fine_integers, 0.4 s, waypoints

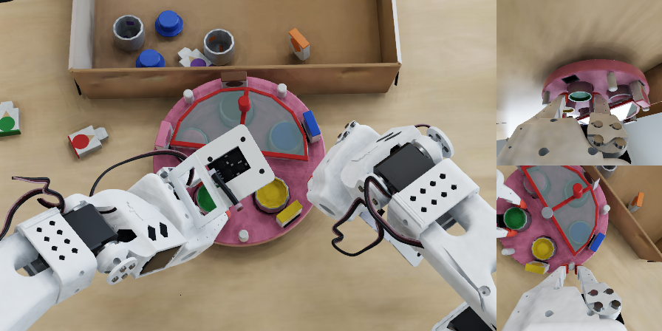R 173 -87 51, 40 21 -89, 74 -64 18, 8. L 154 13 39, 42 -52 -75, 87 46 17, 28. Camera -120 -2 700, 42 -3 -91, -4 -100 1
17341,-8664,5082,-27353,-13160,-7340,751,15361,1252,3926,13236,20416,-2902,2777

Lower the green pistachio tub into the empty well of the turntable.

17115,-8400,5018,-27293,-13313,-7227,0,14620,949,4957,13296,20460,-2906,4277
